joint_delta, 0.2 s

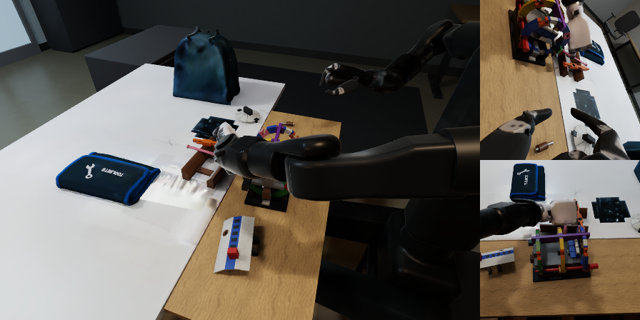R joints -15 -77 56 -31 7 3 -55, 364 -260 182, 58 68 -45, 71 -15 69, 21, tips 9 93 176, 9 135 188, -6 89 119, -24 94 123, -44 99 121. L joints -75 19 -97 52 64 -10 35, 619 10 43, 70 -9 -71, -9 -100 4, 20, tips -13 102 175, -12 148 178, 3 103 116, 23 104 115, 41 111 118. Camera 312 608 570, 28 -72 -63, -93 -36 0

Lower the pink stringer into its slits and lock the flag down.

R500500500500500500500504t500500500i500499500r500500500 L502500500501500500500499t500500500
